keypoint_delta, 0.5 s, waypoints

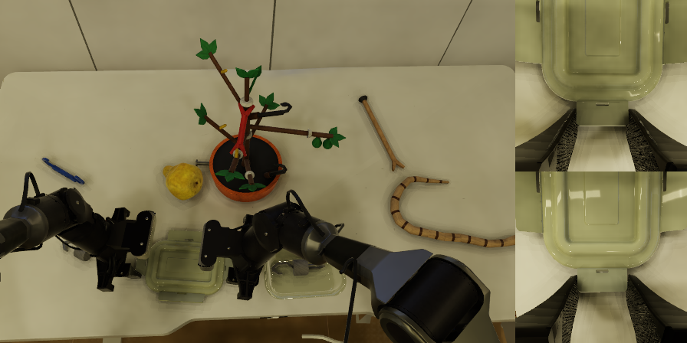R -18 838 283, -31 95 3, 6 -1 100, 41. L -198 842 293, 33 94 -2, -6 0 -100, 41. Camera 855, 2 86 50, 100 -3 0

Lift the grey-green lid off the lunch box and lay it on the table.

R501500500499501480501500522 L501499500499499477503501518
